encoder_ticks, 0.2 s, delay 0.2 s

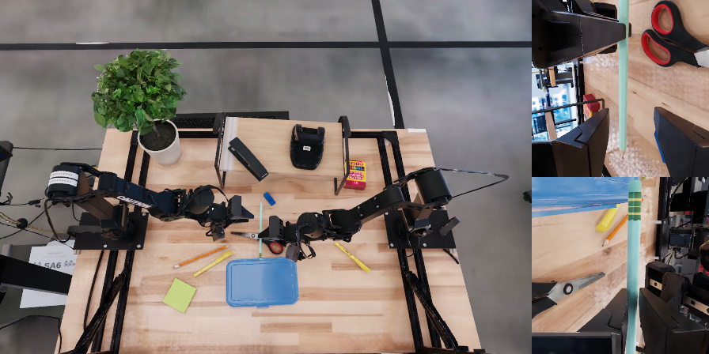R joints 9 107 42 38 8 -85, -40 10 95, 1 89 -45, 2 45 89, 6. L joints 4 89 28 33 3 91, 15 58 106, -1 -88 -47, -1 47 -88, 29. Camera -291 14 1051, 42 -1 -91, -1 -100 1
2147,3260,2530,2476,2138,1078,6,2098,3061,2372,2421,2087,3087,29

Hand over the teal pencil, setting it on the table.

2187,3213,2492,2440,2190,1131,0,2082,2996,2378,2278,2087,2955,30
